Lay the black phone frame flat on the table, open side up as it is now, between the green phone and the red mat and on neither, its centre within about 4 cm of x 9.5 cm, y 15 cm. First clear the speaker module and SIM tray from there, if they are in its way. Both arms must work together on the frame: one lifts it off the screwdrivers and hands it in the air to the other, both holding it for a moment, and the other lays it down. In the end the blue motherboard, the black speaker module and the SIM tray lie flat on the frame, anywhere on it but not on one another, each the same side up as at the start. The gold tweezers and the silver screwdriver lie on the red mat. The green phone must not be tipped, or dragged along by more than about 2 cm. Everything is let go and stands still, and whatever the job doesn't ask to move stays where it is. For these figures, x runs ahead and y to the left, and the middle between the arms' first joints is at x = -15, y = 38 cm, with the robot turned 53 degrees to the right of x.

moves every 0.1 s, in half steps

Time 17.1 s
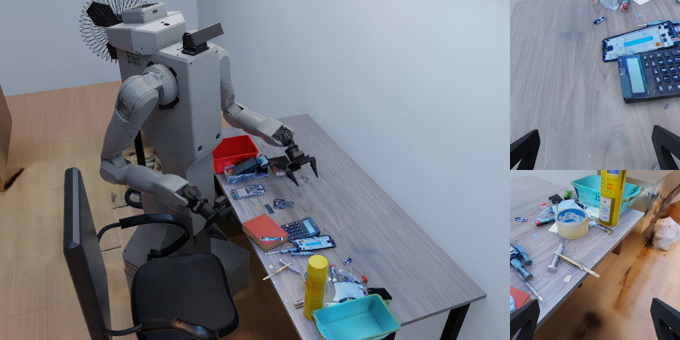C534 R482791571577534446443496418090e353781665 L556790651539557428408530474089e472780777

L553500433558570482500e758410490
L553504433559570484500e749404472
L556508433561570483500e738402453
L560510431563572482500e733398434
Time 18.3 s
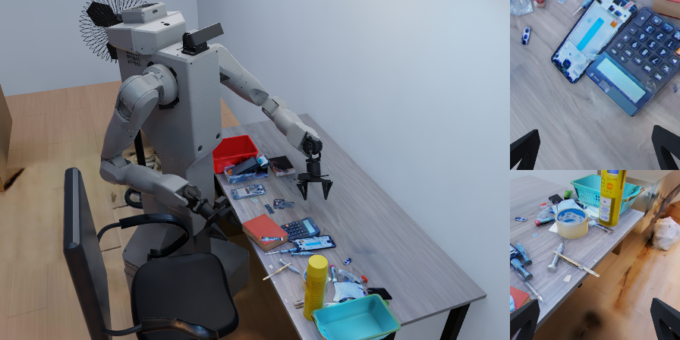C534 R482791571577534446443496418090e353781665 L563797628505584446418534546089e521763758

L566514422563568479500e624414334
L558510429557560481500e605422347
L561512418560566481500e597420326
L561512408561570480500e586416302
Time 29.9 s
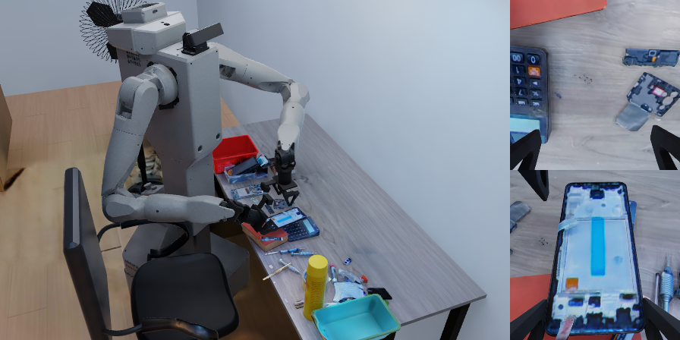C534 R517806602569561538548500413074e373780598 L528807641503600501459500591087e543740747

L411570575497506507500
L438562559
L460554544
L482546520
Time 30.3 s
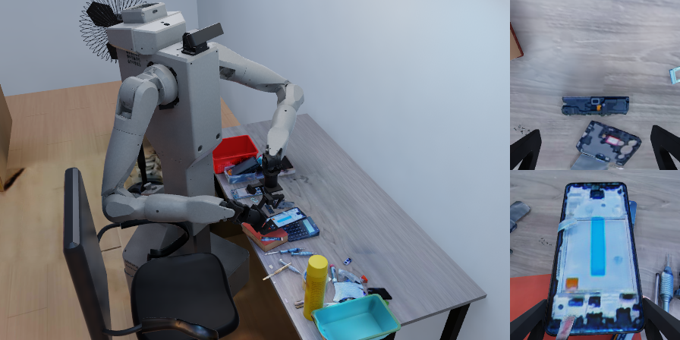C534 R517806602569561538548500413074e373780598 L516819652500600501461499592087e538745756

L494538506
L503522498
L502510499
hold
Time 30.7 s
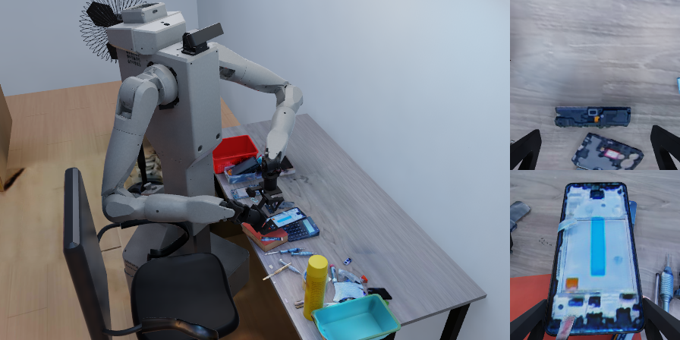C534 R517806602569561538548500413074e373780598 L516823652501600501460500592087e537746756

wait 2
L497508499
L494512499
L496516498
L496522501
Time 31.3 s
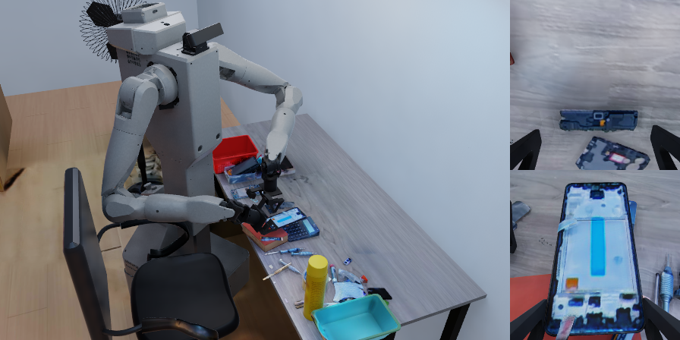C534 R517806602569561538548500413074e373780598 L516824651501600500460501592087e537747755

L498522501
L498520504
L498516501
L498514501e488516503
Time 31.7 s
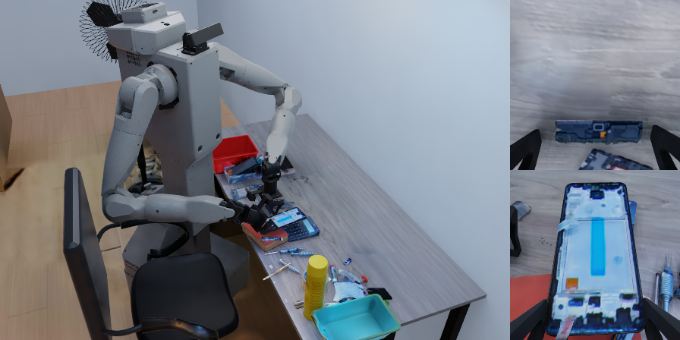C534 R517806602569561538548500413074e373780598 L516827651501600500460500592087e536748755

L498508501501498502473e488514503
L493512504501498502473
L499508498497500499484
L497508499500500500494
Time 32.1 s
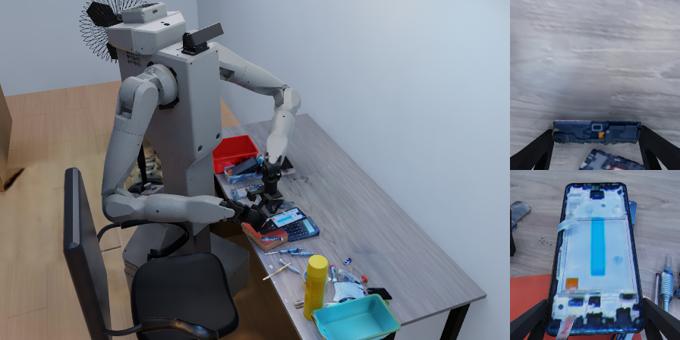C534 R517806602569561538548500413074e373780598 L516827651500600501460500591067e535750755

L498508501500500500494
L498508501500500500493
L498508501
L497508499499500498504
L498508501
L497508499500500500490
L497508499
L497508499498500501504
L498508501
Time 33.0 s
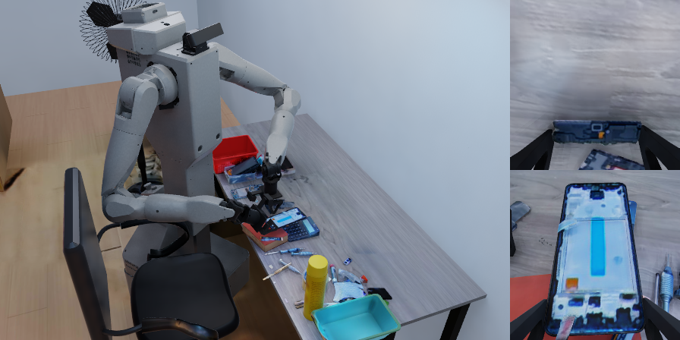C534 R517806602569561538548500413074e373780598 L516827651500600501460499591067e535750755

L498506501
L498508501499500498490
L498508501
L497508499499500498504
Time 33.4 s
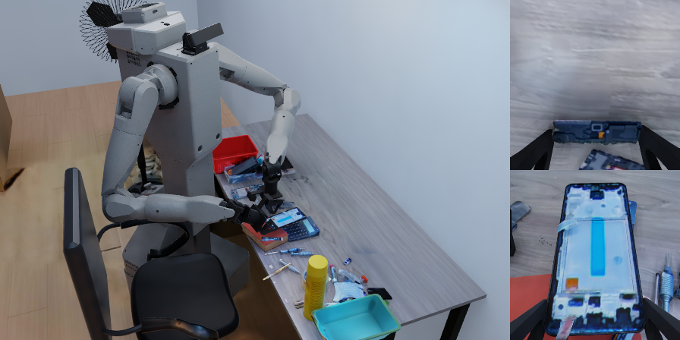C534 R517806602569561538548500413074e373780598 L516827651500600501460499591067e535749755

L497492502499504498500
L495476503499506498500
L488446518500524500490
L480422531500542500490
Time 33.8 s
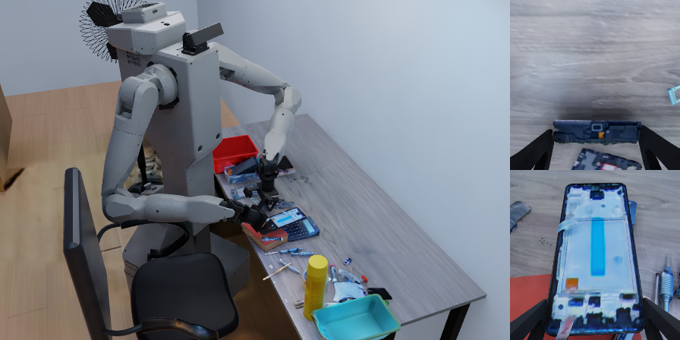C534 R517806602569561538548500413074e372780599 L512823654499600501471498596067e536747757

R477502527500504500490 L485428534499550498504
R456504553500508500490 L487450535499550498500
R429510589503512501490 L482474538500550500500
R415522603504512502490 L479486541502548499490
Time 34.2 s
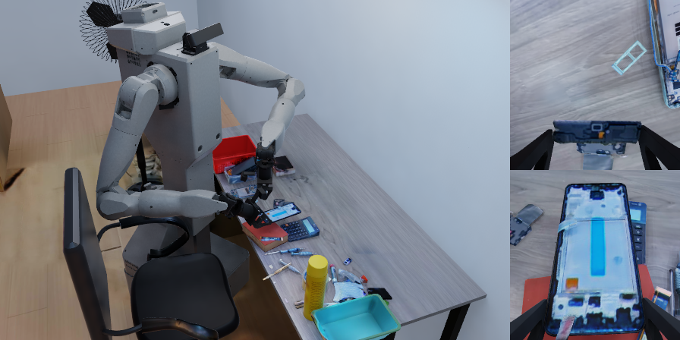C534 R510804611572560534544498410074e364781605 L509813660500600500507500600067e540739762

R411518608504514502490 L476494540502548499490
R407514613504516502490e397488601 L477496537500550500504e491496533
R406518614502516503490e396480607 L477496537500550500500e486500536
R402526619502516503490e392472612 L480496538499548498500
